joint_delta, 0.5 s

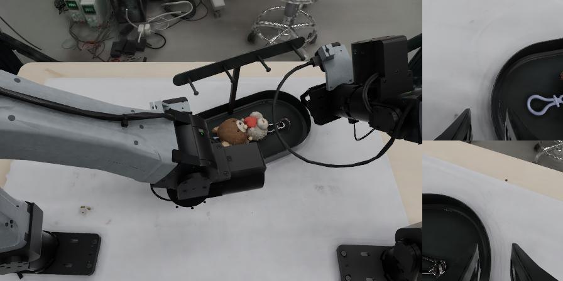R joints 19 76 29 3 -5 -4, 318 -185 65, 65 31 -70, 43 -90 -1, 29. L joints -75 99 58 -55 -45 -94, 182 84 67, 66 25 -71, 30 -95 -5, 30. Camera -80 -1 554, 50 3 -86, 4 -100 -1

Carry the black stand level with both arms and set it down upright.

R500500500500500500501 L522527519474478424499
